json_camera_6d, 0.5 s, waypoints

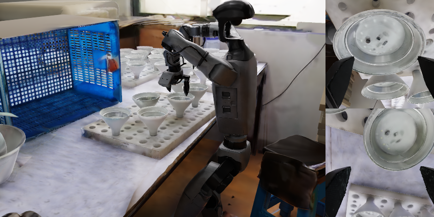R 106 -203 1628, 2 93 36, -96 -9 27, 81. L 63 -71 1410, 14 82 55, -81 -23 55, 79. Camera 590, 0 -93 -36
{"right": {"position": [0.106, -0.203, 1.628], "rotation": [-0.283, 0.353, -0.892, -0.959, -0.089, 0.269], "gripper": 0.081}, "left": {"position": [0.063, -0.071, 1.410], "rotation": [-0.576, 0.523, -0.628, -0.805, -0.230, 0.546], "gripper": 0.079}}

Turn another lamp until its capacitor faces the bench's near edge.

{"right": {"position": [0.106, -0.203, 1.628], "rotation": [-0.283, 0.353, -0.892, -0.959, -0.088, 0.269], "gripper": 0.082}, "left": {"position": [-0.046, -0.089, 1.410], "rotation": [-0.261, 0.588, -0.765, -0.961, -0.082, 0.265], "gripper": 0.065}}
